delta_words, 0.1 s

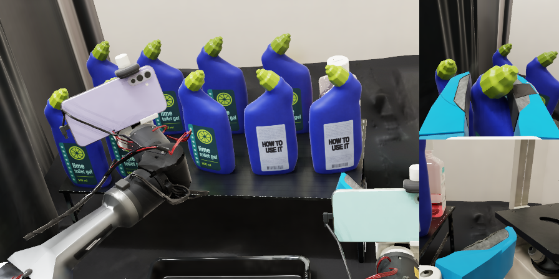R 201 647 757, 25 0 97, 97 3 -25, 141. L -275 514 930, -43 4 90, 90 -2 43, 50. Camera 883, -9 57 82, 99 16 0

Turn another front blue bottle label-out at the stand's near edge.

R right 0 open 1 L right 2 down 15 away 2 tipnear 1 close 39
